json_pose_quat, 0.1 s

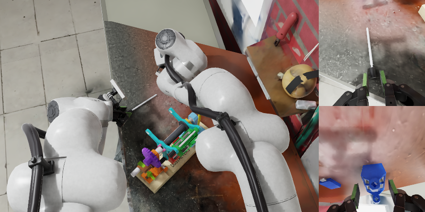R 846 -281 37, 31 -39 -87, 78 62 0, 61. L 693 13 29, 27 -63 -73, -91 -41 1, 26. Camera 2 62 1208, 50 -13 -86, -25 -97 0
{"right": {"position": [0.846, -0.281, 0.037], "rotation": [0.233, 0.420, 0.870, -0.114], "gripper": 0.061}, "left": {"position": [0.693, 0.013, 0.029], "rotation": [0.204, 0.781, -0.505, 0.306], "gripper": 0.026}}

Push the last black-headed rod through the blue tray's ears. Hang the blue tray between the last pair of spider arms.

{"right": {"position": [0.849, -0.284, 0.032], "rotation": [0.234, 0.419, 0.870, -0.113]}, "left": {"position": [0.697, 0.009, 0.024], "rotation": [0.203, 0.780, -0.506, 0.309]}}
